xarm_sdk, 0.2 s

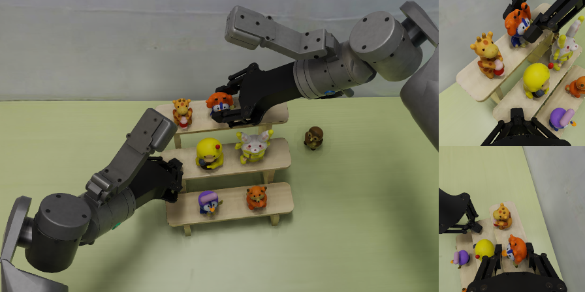R 560 51 182, 13 75 -64, 99 -17 0, 35. L 499 123 108, 61 -51 -61, -65 -76 -1, 0. Camera 121 75 905, 46 -2 -89, -4 -100 0
right.set_servo_cartesian([560.2, 50.6, 181.7, 179.9, -50.0, 80.4])
right.set_gripper_position(406)
left.set_servo_cartesian([498.9, 123.3, 108.2, -179.1, -52.5, -41.0])
left.set_gripper_position(0)

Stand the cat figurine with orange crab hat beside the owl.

right.set_servo_cartesian([559.8, 50.5, 192.5, 180.0, -49.9, 80.4])
right.set_gripper_position(0)
left.set_servo_cartesian([497.9, 124.4, 105.3, -179.4, -51.9, -40.6])
